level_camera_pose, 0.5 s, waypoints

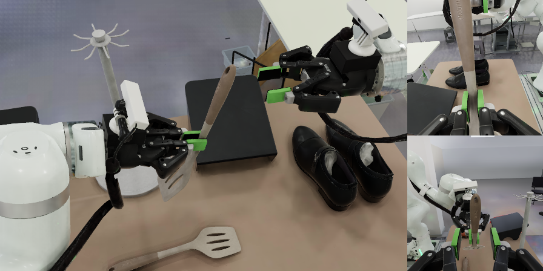R 103 416 456, -98 0 -20, -20 0 98, 48. L -12 518 425, 91 28 32, 33 0 -94, 14. Camera 857, 0 76 64, 100 0 0
R526604364402500480480500598048 L497630356591528532533500406014

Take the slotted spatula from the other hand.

R523602363402498479479500598047 L497629354593523530531500405000
